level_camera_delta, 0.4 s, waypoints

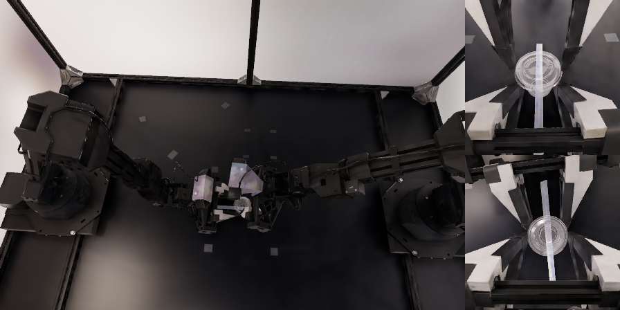R 32 735 206, -48 88 3, 15 4 99, 45. L 17 768 207, 90 43 -4, -5 1 -100, 32. Camera 782, 0 91 43, 100 0 0

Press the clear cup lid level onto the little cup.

R501504499488522500496 L500500500500500500497
